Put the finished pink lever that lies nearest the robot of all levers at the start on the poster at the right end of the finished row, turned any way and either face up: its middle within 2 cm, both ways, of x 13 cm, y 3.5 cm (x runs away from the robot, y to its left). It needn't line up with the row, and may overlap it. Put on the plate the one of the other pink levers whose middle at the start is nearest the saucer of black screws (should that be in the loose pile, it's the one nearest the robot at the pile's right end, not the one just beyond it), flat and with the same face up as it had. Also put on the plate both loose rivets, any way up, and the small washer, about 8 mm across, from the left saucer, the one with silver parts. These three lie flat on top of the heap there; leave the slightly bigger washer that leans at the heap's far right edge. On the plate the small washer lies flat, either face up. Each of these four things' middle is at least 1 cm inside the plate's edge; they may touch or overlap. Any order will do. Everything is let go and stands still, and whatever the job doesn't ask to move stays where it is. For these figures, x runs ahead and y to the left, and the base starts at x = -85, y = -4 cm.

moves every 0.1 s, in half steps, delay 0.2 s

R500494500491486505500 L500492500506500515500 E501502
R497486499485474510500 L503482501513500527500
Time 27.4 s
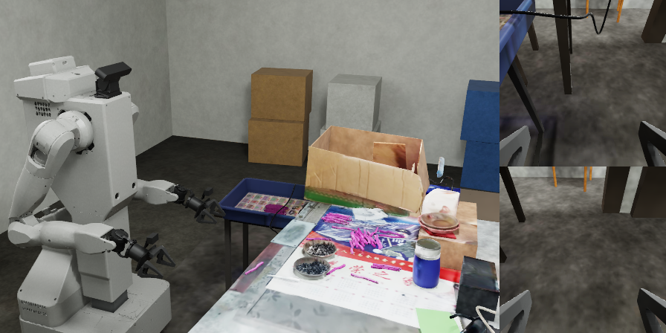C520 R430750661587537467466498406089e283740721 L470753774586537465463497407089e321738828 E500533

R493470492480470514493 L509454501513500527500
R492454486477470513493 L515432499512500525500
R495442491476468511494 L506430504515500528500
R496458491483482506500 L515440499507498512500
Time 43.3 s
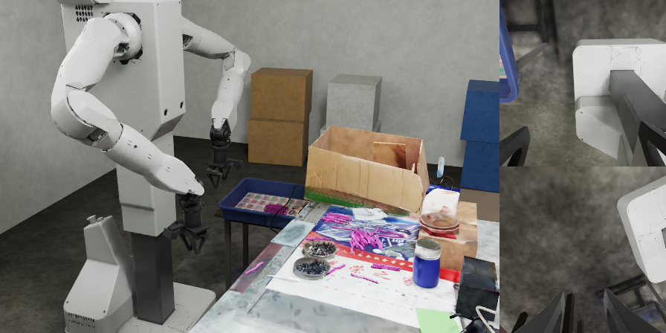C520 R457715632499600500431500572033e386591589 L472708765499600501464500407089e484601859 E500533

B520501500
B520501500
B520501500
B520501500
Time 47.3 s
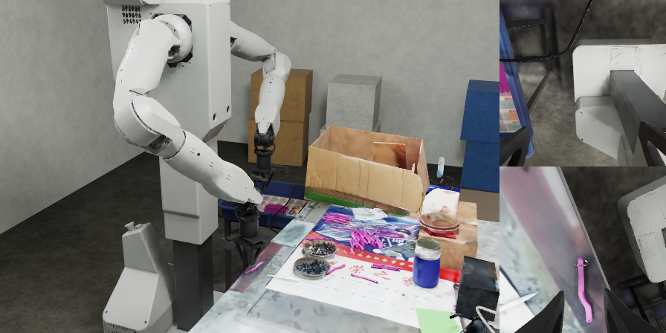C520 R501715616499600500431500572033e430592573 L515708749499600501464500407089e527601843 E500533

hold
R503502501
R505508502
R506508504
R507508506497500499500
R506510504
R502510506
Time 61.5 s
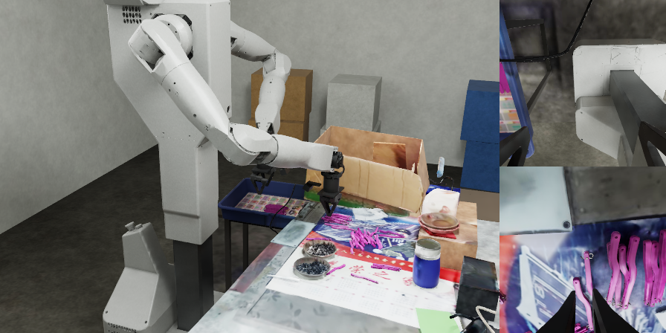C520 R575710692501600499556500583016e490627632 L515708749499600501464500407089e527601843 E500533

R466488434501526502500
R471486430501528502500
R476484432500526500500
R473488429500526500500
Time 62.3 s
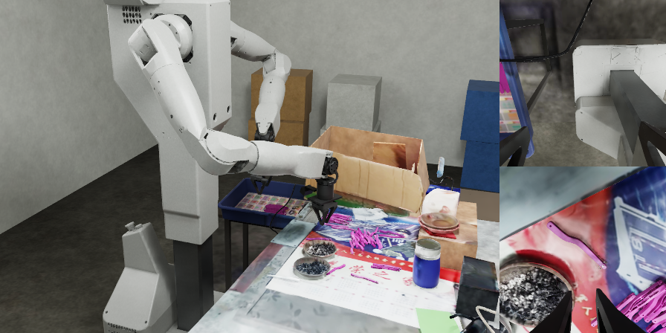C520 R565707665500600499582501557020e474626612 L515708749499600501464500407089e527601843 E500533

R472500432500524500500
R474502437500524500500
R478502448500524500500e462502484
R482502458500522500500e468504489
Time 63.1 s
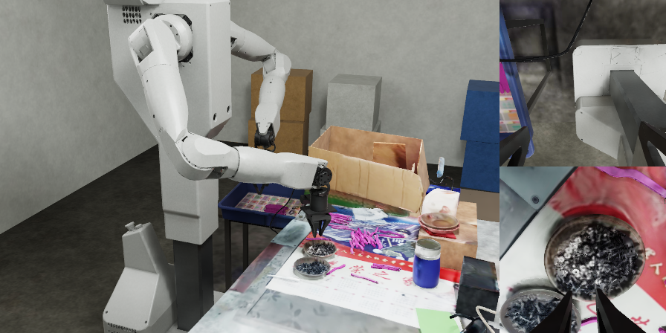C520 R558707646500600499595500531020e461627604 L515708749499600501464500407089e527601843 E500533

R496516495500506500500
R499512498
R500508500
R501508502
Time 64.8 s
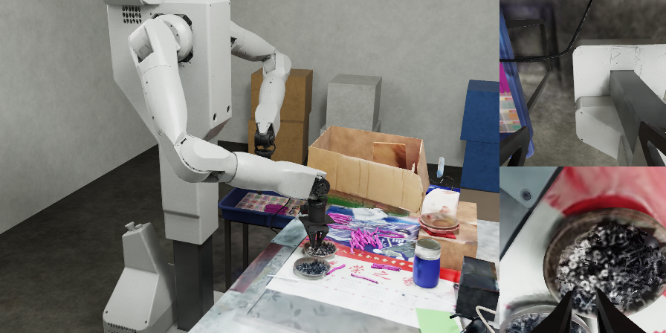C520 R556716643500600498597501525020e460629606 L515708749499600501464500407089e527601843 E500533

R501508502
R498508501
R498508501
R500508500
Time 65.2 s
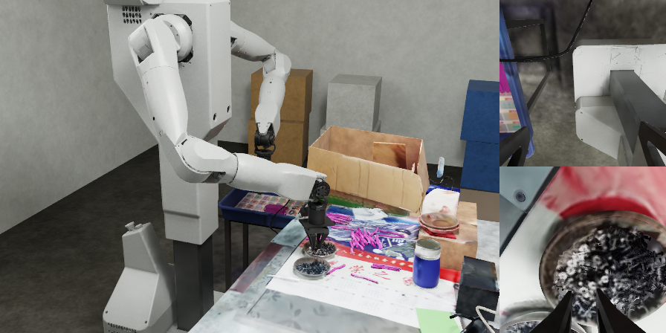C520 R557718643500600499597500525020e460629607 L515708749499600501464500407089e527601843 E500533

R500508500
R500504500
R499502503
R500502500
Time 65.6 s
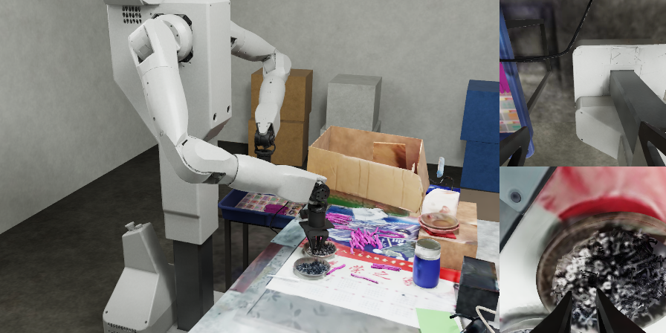C520 R556720643500600499597501525020e461630608 L515708749499600501464500407089e527601843 E500533

R500500500
R500500500
hold
hold
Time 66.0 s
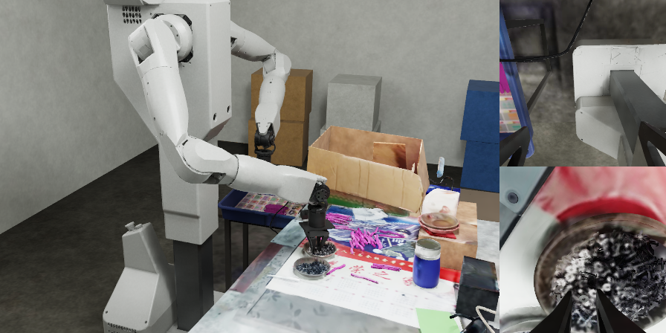C520 R557720643500600499597500525020e461630608 L515708749499600501464500407089e527601843 E500533

R500498500500500500480
R500498500500500500480
R500498500500500500493
R500498500500500500494
R500498500500500500494
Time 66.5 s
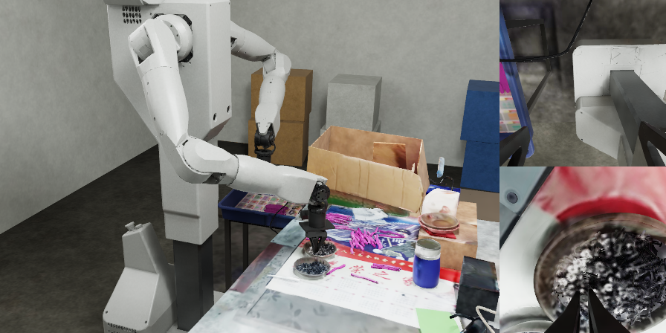C520 R557720643500600499597500525007e461630608 L515708749499600501464500407089e527601843 E500533

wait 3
R500480500
R498462501
R487448528
R477444553
R474462566
R472482568
R464498569
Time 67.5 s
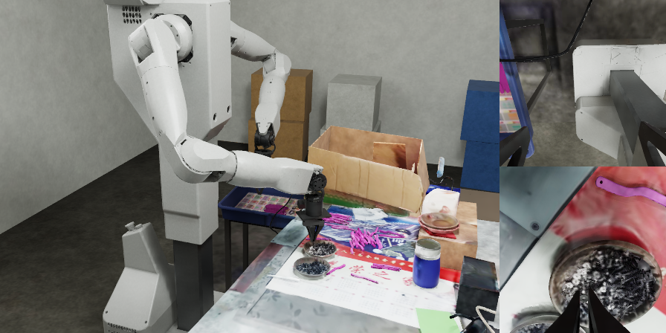C520 R554711653501600499597499526007e459630607 L515708749499600501464500407089e527601843 E500533

R473498549
R479496553
R478498555
R475502559
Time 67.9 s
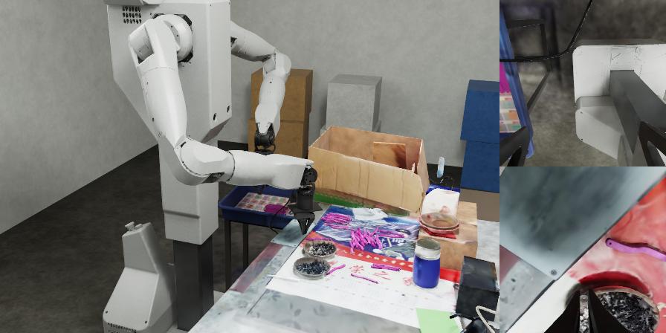C520 R548713664500600499597501526007e458632610 L515708749499600501464500407089e527601843 E500533

R479500551
R484512536
R491518521
R493518515
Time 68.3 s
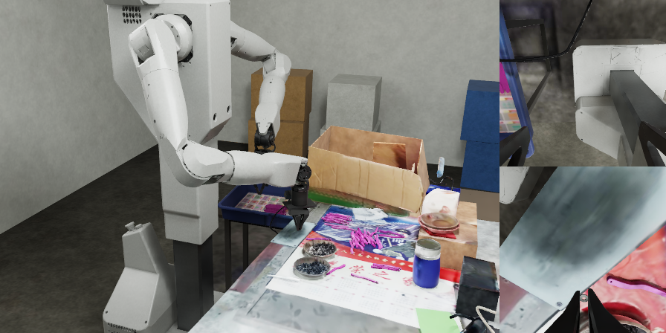C520 R544715674500600499596501527007e458635613 L515708749499600501464500407089e527601843 E500533

R492514514
R493512515
R497504510
R501504502
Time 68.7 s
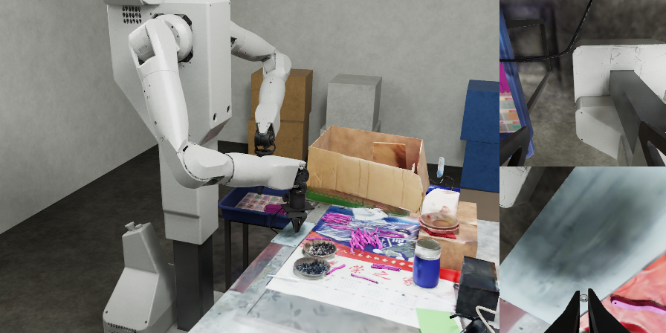C520 R543719676500600499597501526007e458637615 L515708749499600501464500407089e527601843 E500533

R501506497
R501508497
R500508500
R501506502
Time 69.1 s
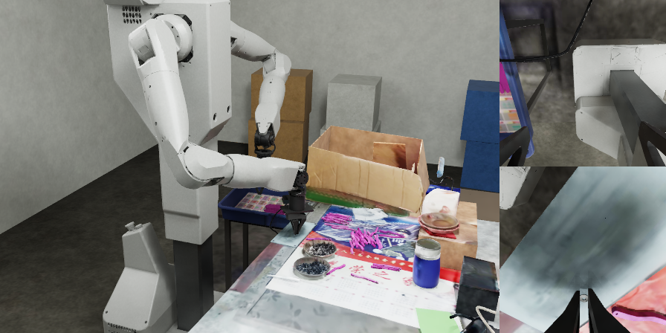C520 R543721676500600498597501525007e458637616 L515708749499600501464500407089e527601843 E500533

R499500503500500500514
R499496503500500500508
R498496501500500500505
R496496500
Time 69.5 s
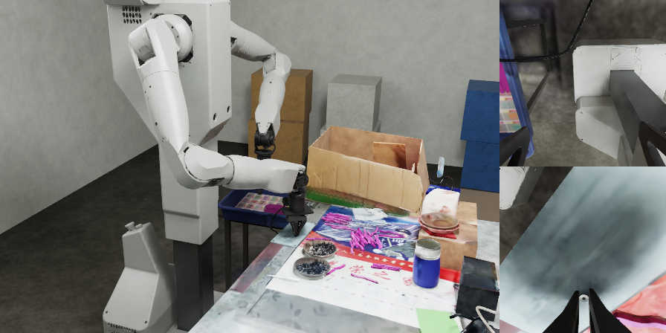C520 R544722676501600498597500525015e458638617 L515708749499600501464500407089e527601843 E500533

R496496500
R496496500
R496496500
R497496499
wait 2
R501472497
R503448497
R534432470
R560428432
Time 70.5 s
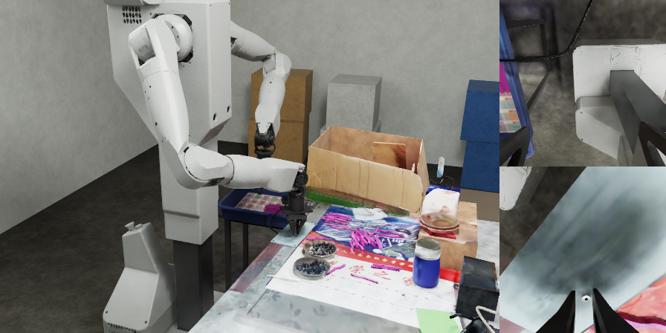C520 R541719678499600499596502527014e459637616 L515708749499600501464500407089e527601843 E500533

R573442417
R567460423
R553474437499498498500
R529486463
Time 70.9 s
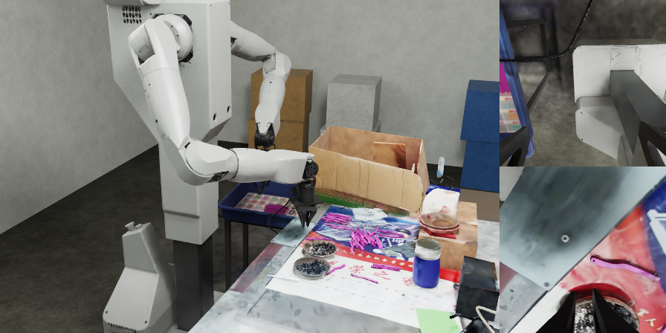C520 R554708665501600499597500525014e462632611 L515708749499600501464500407089e527601843 E500533

R531488465
R538492458
R541492455
R534488470
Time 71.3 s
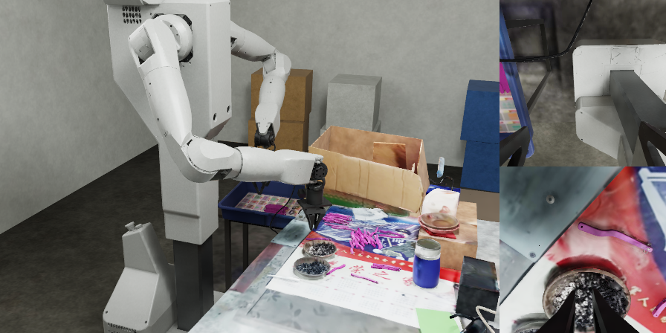C520 R557708660499600499596501527014e464630610 L515708749499600501464500407089e527601843 E500533

R524500484
R517510489
R515512488
R511510496
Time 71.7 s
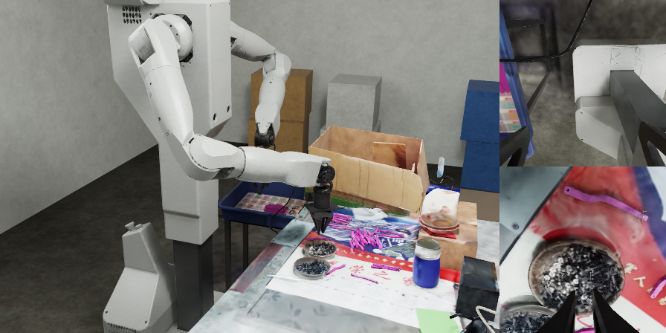C520 R562709652500600498597501526014e466629610 L515708749499600501464500407089e527601843 E500533

R509508501
R506504504
R505504502
R505506502
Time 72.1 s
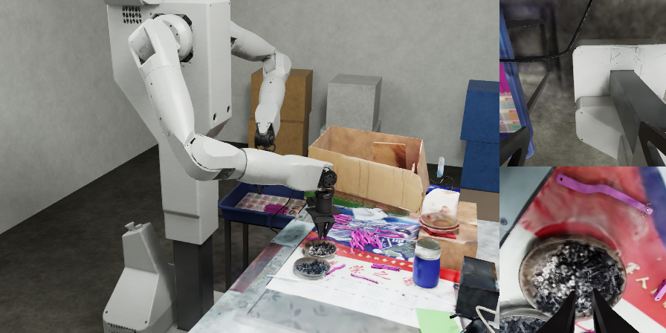C520 R563712652500600498597501526014e467629611 L515708749499600501464500407089e527601843 E500533

R504508500
R504506500
R505502502
R505496502
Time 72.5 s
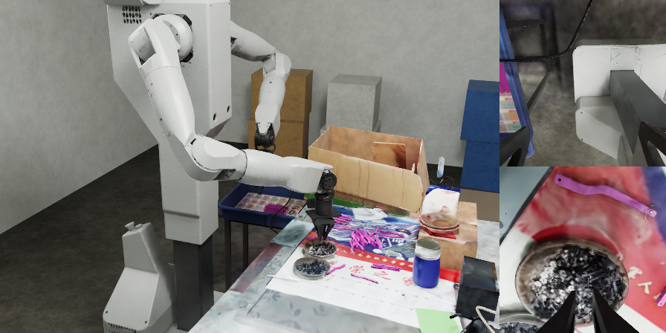C520 R563714652500600499597501526014e467630611 L515708749499600501464500407089e527601843 E500533

R505494502
R504494500
R506494500
R506494500
R504496500
R504494500
R504494500
R504494500
R504494500
R504494500
R504496500
R503496501
R503496501
R502496499
R502496499
R502496499
R503496501
R500496500
R500496500
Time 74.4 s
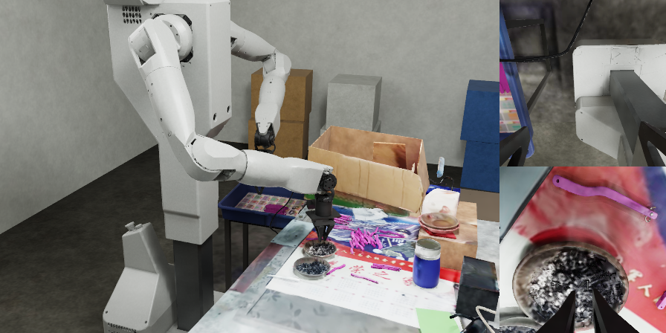C520 R563714652500600499596500526014e467630612 L515708749499600501464500407089e527601843 E500533

hold
R502496499
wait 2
R502500499
R505506496
R505508496500502500500
R506508498500504500500
R504508499
R502508499
R500508500
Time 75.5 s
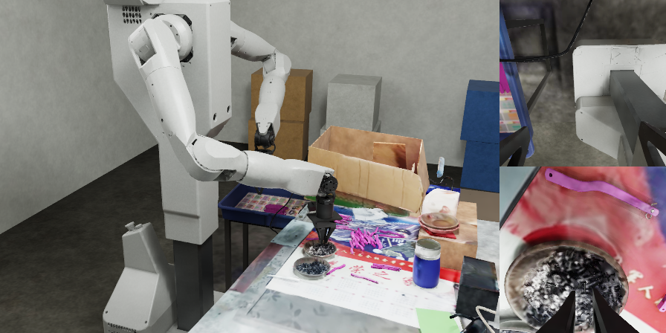C520 R564716651500600499597500525014e468631613 L515708749499600501464500407089e527601843 E500533

R498510501
R497510503
R497510503
R498508501
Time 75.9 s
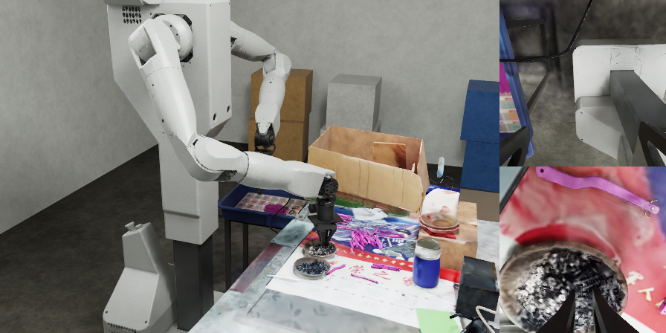C520 R565718651501600499597500525014e468631614 L515708749499600501464500407089e527601843 E500533

R498506501
R498504501
R496504501
R496504501
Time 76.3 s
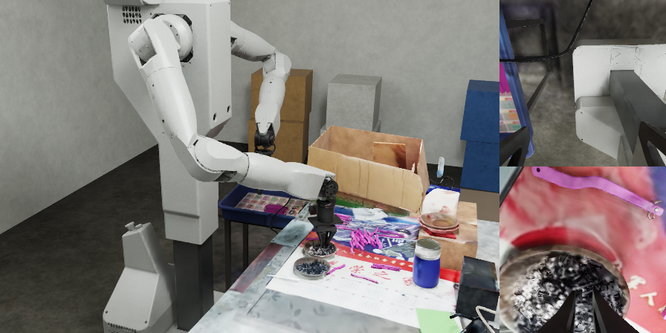C520 R565719651501600499597500525014e468631614 L515708749499600501464500407089e527601843 E500533

R496506501
R500500500
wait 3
R500500500500500500486
R500500500500500500486
hold
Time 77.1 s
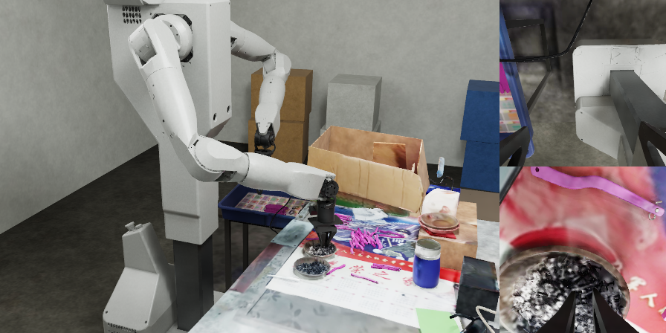C520 R565720651500600499597500525002e469631615 L515708749499600501464500407089e527601843 E500533

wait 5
R498482501
R498464501
R477456517500494500499
R458458531500492500499
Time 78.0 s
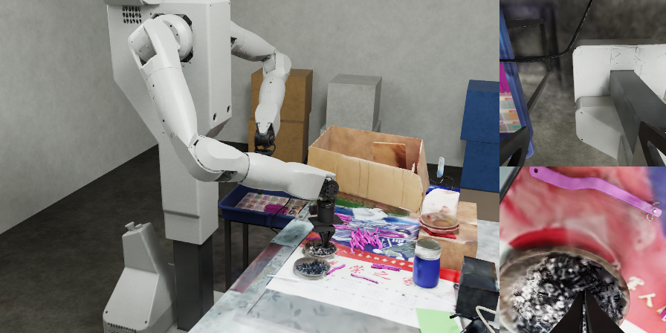C520 R565718653500600499597500526002e468631614 L515708749499600501464500407089e527601843 E500533

R450468527498492501499
R446484531498492501499
R440496538500490500499
R435498542501488502499
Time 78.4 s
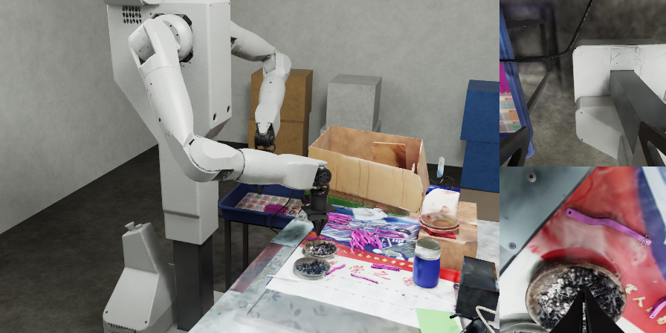C520 R558711659502600499595499532002e464631610 L515708749499600501464500407089e527601843 E500533

R450498527499492503499
R456500525498492501499
R451502534500490500499
R446500538500490500499
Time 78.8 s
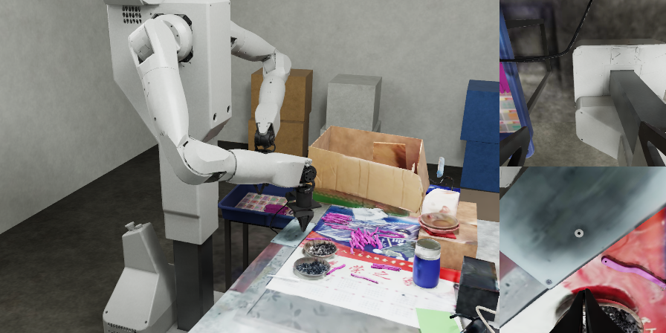C520 R547713667501600499592500539002e459632609 L515708749499600501464500407089e527601843 E500533

R453504528499494503499
R467514519499494503499
R479518512500494500499
R485518510500494500499
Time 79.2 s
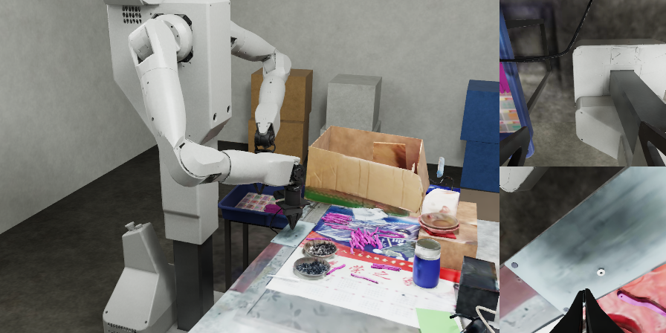C520 R538715674500600499589500545002e456633609 L515708749499600501464500407089e527601843 E500533

R484516508
R484514508498496501499e488508509
R491506505
R493506505
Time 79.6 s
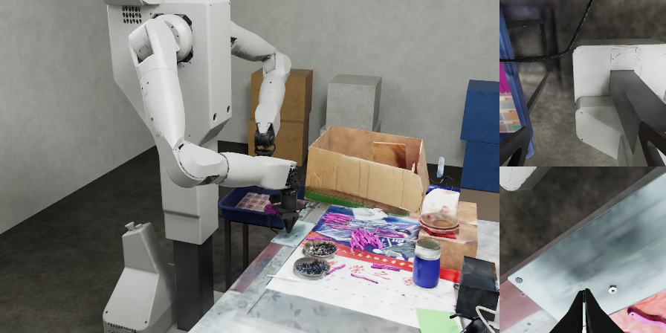C520 R535719674501600498588500548002e454634610 L515708749499600501464500407089e527601843 E500533

R500506500
R502508499503500501499
R500508500501498502499
R501506502
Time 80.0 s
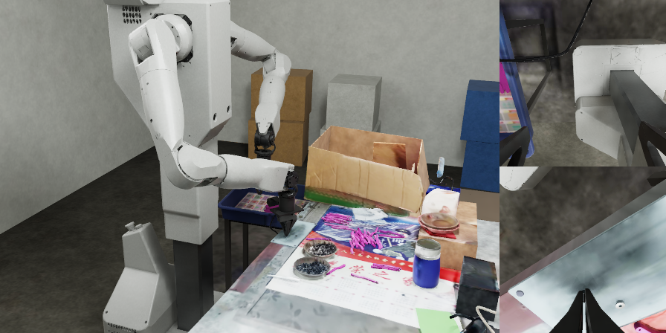C520 R535722675501600498587500549002e453635611 L515708749499600501464500407089e527601843 E500533

R501500502500500500514
R501498502501500497512
R499500503502500499509
R493500498
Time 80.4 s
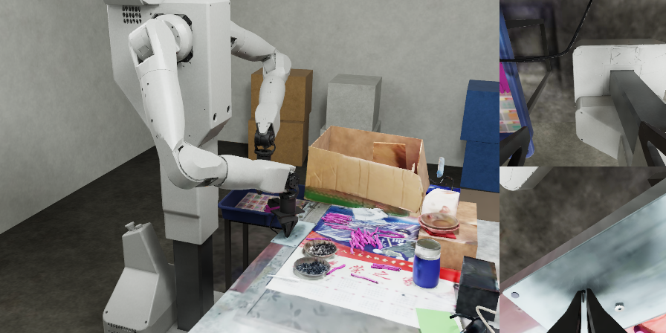C520 R536722675502600499587499549012e454636611 L515708749499600501464500407089e527601843 E500533

R493500498
R495500498
R495500498
R495500498
R495500498
R495500498
R496498500
R496498500
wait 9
R498484501498496501500
R498472501498490501500
R512454493501476497500
R533436479502468495500
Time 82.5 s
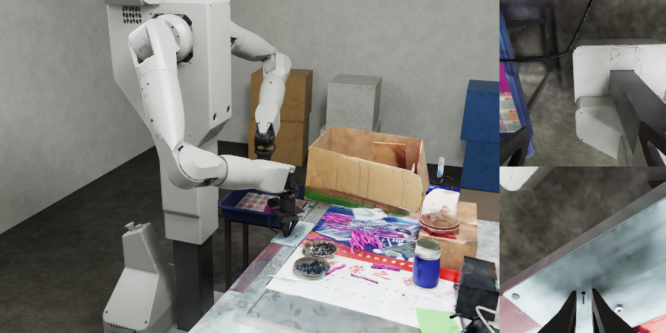C520 R532722677498600498585502552013e454635610 L515708749499600501464500407089e527601843 E500533

R557434453500466494500
R569440440497464493500
R551460459497478493500
R547468461500478494500
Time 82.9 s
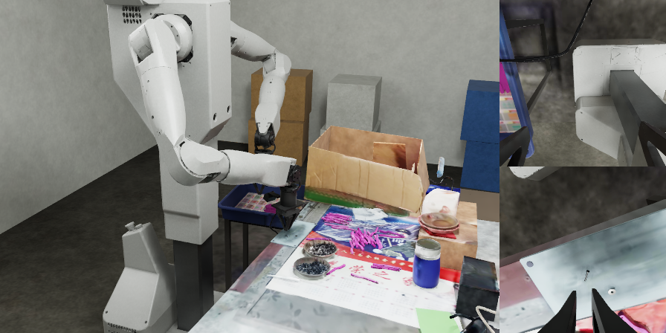C520 R537713671498600499569502572013e457630606 L515708749499600501464500407089e527601843 E500533

R551468455501466497500
R543472462499478496500
R559468452500480494500
R561472451502468495500
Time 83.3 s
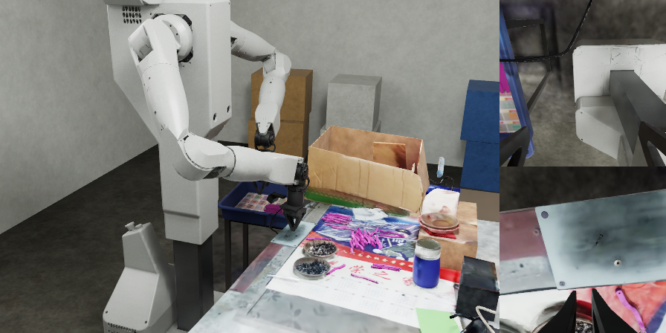C520 R542710664498600498555503583013e461625602 L515708749499600501464500407089e527601843 E500533

R560478445499462496500
R560478445498466494500
R545478466500480494500
R536486476500478496500
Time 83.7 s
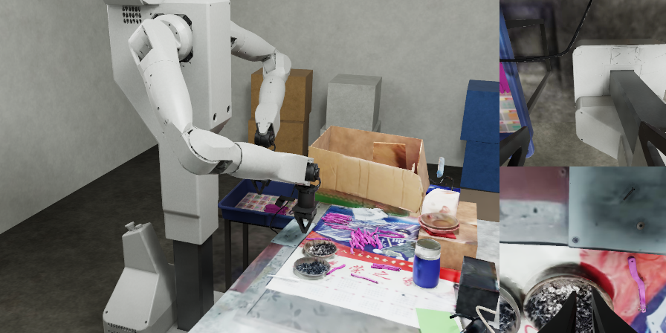C520 R550709657498600499536502593013e465621600 L515708749499600501464500407089e527601843 E500533

R532496477501470497500
R527494481499478498500
R526492490500486496500
R523494498502482495500e529466491
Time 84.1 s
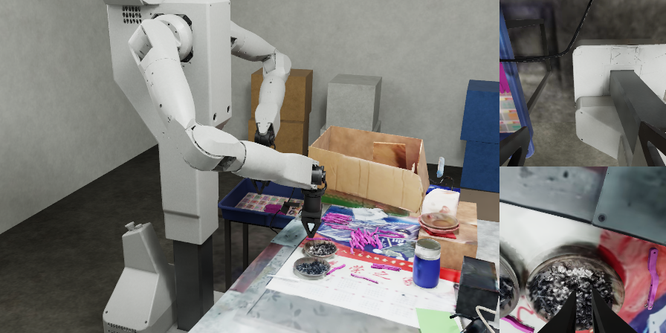C520 R553711649498600497518503598013e468617598 L515708749499600501464500407089e527601843 E500533

R519494499501488497500e533462490
R526488495
R533482498500500494500
R525486503
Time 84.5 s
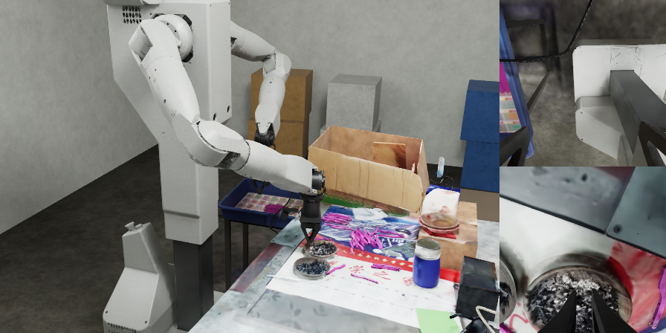C520 R553714649498600498510502599013e470615597 L515708749499600501464500407089e527601843 E500533

R517492506
R514498503
R511500502e511488500
R512498504e511488500
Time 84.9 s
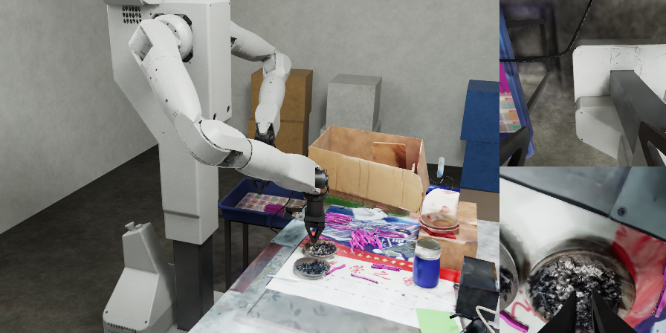C520 R555714649499600497510503599013e472614598 L515708749499600501464500407089e527601843 E500533

R517490504
R523480504502500495500
R521480505
R519482504
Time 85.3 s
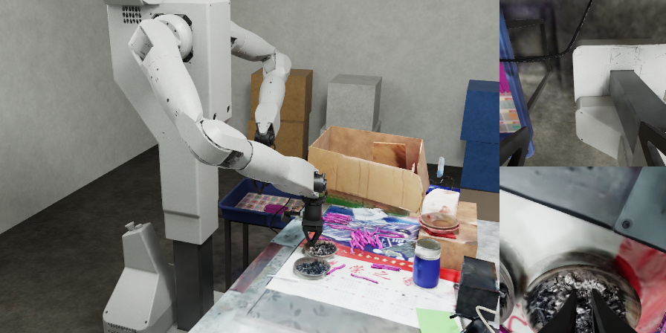C520 R554717649498600497509503600013e472614598 L515708749499600501464500407089e527601843 E500533

R519482504
R519484504
R519484504
R516486503
R511486502
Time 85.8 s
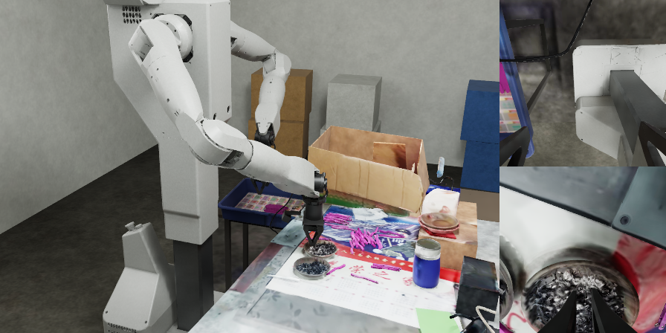C520 R555716649499600497509503600013e472614598 L515708749499600501464500407089e527601843 E500533

R511488502
R511488502
R511488500
R511488500
R511488500
R511488500
R511488500
R509490501
R507492502
R503494501
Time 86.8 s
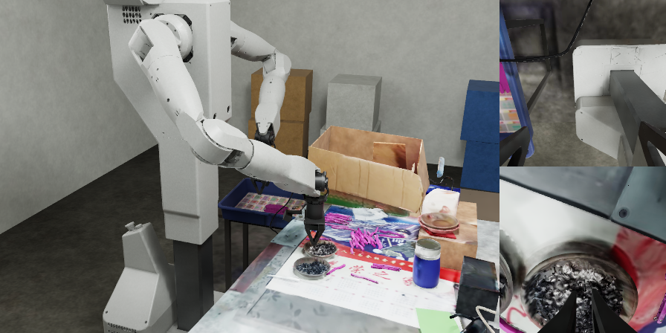C520 R556715649500600498509502600013e473614598 L515708749499600501464500407089e527601843 E500533

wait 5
R504502500
R507508502500498500500
R505506502
R501506504
